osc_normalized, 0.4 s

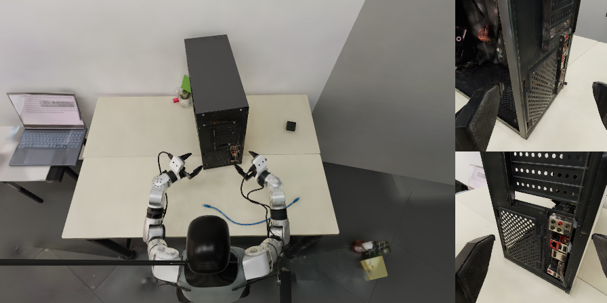R 409 -127 207, 75 65 -13, 65 -76 -1, 82. L 410 71 202, 66 -74 -15, -75 -67 0, 72. Camera -112 -33 1160, 51 -3 -86, -3 -100 2

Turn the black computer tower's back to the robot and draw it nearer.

[0.087, -0.019, 0.063, 0.029, -0.024, -0.075, -1.00, 0.096, -0.032, 0.083, -0.044, -0.020, 0.044, -0.75]
